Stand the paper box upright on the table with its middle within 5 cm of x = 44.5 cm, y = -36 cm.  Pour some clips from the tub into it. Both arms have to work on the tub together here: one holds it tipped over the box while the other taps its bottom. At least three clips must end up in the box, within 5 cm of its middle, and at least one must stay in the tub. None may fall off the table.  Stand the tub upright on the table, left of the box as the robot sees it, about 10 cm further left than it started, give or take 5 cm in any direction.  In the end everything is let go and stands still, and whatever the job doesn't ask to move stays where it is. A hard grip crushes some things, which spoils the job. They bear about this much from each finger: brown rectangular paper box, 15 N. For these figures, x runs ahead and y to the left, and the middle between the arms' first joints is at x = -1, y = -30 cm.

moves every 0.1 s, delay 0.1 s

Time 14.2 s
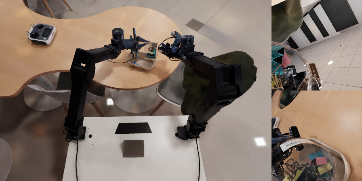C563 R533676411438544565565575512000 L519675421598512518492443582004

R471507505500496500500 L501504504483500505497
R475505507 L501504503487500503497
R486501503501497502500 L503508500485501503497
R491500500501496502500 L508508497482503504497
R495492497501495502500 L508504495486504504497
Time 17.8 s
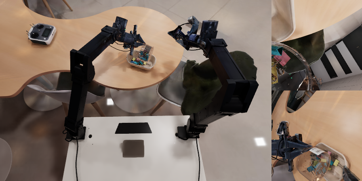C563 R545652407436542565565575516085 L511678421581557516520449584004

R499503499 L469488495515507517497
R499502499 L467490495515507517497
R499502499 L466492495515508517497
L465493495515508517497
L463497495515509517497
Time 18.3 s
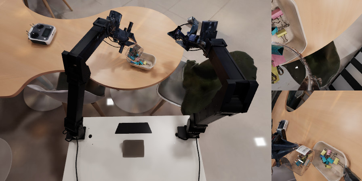C563 R545652407436543564565575515086 L497674419565573522544440567004

L461499495514509518497
L460499496514510517497
L459500495514510517497
L458502495514510517497
L472500498510507512497
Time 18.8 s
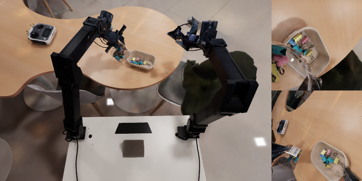C563 R545652406436543564565575514086 L479674416548583529568444547004

L473502500509507511497
L468506498510508512497
L471505499509507511497
L471508501510507511497
L471514500511509512497
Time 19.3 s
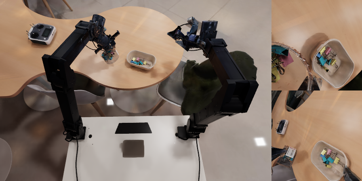C563 R545652406436543564564575514086 L466678414537586534582452533004

L475513500509508511497
L483517502511508513497
L491524500512511515497
L494528500512511516497
L496523501512510514497
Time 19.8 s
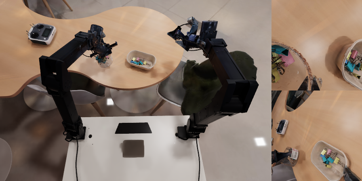C563 R545652407436543564564575514086 L458690411526588540593467514004

L497515503511508511497
L497511505509506508497
L497508505506504506497
L497507504505502504497
L497507503504501504497
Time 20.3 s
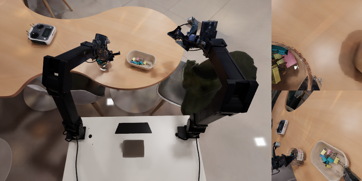C563 R545652407436543564565575514086 L458699411520587546598478500004

L497507502503501504497
L497504503502501503497
L497505502
L497506502
L497508502
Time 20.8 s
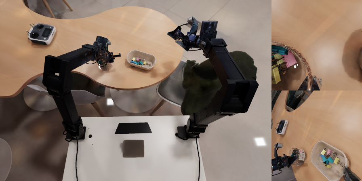C563 R545652407436543564565575514086 L458701411518586548598480498004

L497506502
L497502502
L497500503
L497500502
L497500502
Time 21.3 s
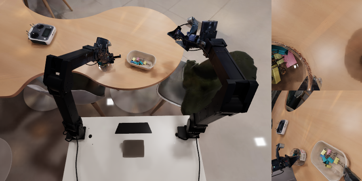C563 R545652407436543564565575514086 L458703411518586548598480498004

L497500502
L497500502
L498500501
hold
hold
hold
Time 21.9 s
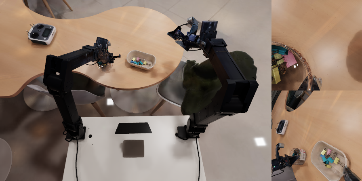C563 R545652407436543564565575514086 L457703411517586548598481498004

L500500500500499500523
L500500500500499500523
L500501499500500500516
L501501499
hold
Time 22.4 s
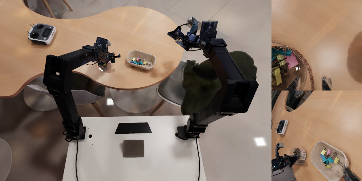C563 R545652407436543564565575514086 L457703412517586549598482498025

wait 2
L498491494
L496481488
L495474484
L495473484
L494474482499500500540
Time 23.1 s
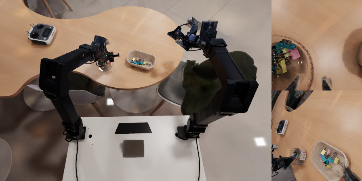C563 R545652407436543564565575514086 L456696408517585549598482498026

L493472480499500500540
L493470480499500500540
L493470480499500500529
L496481488499500500517
L498492494499500500506
